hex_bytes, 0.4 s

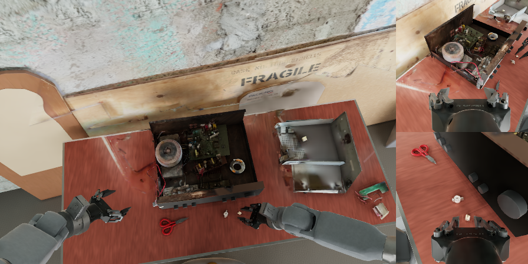R 144 1318 235, -53 82 23, 40 0 92, 33. L -276 1098 245, 44 77 46, 73 0 -69, 80. Camera 1331, -2 91 41, 100 2 0

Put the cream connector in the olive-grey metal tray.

8027F68018117FC7E6FFF800800800800800800342
